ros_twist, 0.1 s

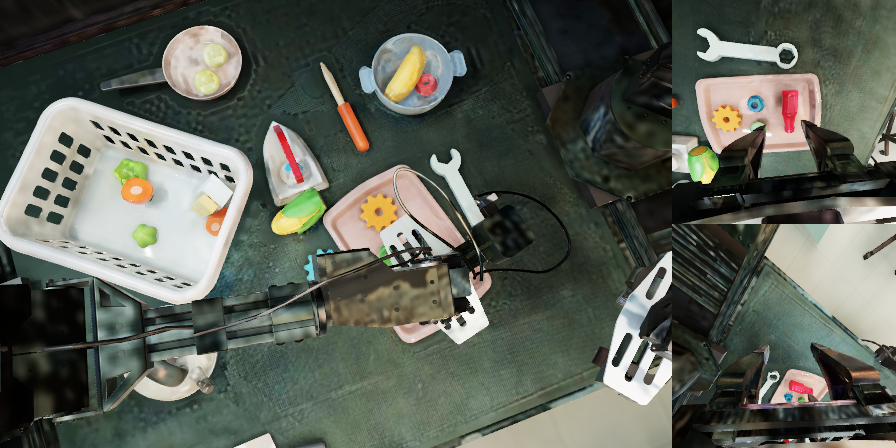R -229 -290 116, -12 -13 -98, -62 79 -3, 62. L -96 -123 60, 7 -25 -97, -97 -24 -1, 51. Camera -107 6 701, 17 -6 -98, -35 -94 0

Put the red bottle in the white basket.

right_twist: {linear: {x: 0.000, y: 0.000, z: 0.000}, angular: {x: 0.00, y: 0.00, z: 0.00}}
right_gripper: {position: 0.063}
left_twist: {linear: {x: -0.013, y: -0.013, z: 0.006}, angular: {x: -0.14, y: -0.02, z: -0.09}}
left_gripper: {position: 0.051}
